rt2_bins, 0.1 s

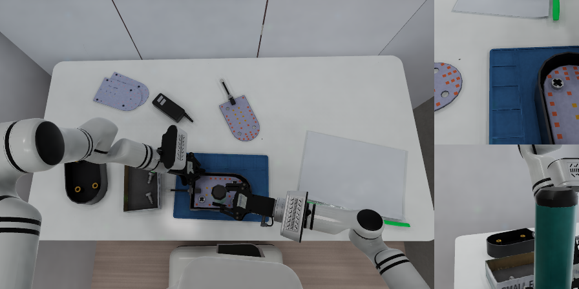R 232 15 140, 20 94 -27, 98 -21 1, 32. L 311 74 50, 0 -58 -82, -100 1 0, 3. Camera 157 -2 852, 28 4 -96, 2 -100 -3

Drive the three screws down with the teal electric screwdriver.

0 128 136 128 128 127 128 255 128 128 128 128 128 128 255
